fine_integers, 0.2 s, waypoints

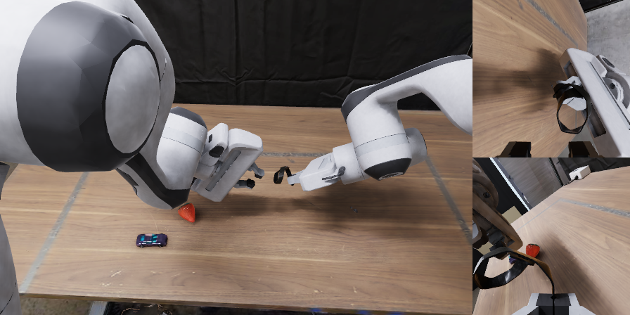R 552 -87 119, 5 88 -47, 80 -32 -51, 1. L 517 9 154, 3 -87 -49, 3 -49 87, 26. Camera -4 33 714, 73 2 -69, 3 -100 0
55221,-8716,11921,-19128,-9198,-6148,102,51745,941,15383,20852,467,170,2617

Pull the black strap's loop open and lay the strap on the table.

54792,-8419,11905,-18636,-9616,-6007,0,52158,562,14839,20503,413,261,2866
